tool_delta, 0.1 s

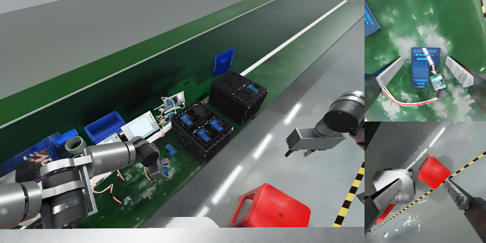R 449 619 328, 0 100 1, 100 0 2, 67. L -102 834 356, 24 97 6, 26 0 -96, 66. Base. Camera 859, -1 78 63, 100 1 0

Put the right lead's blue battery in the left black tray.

R499500499500500500499 L498500502500500501499 B500500500
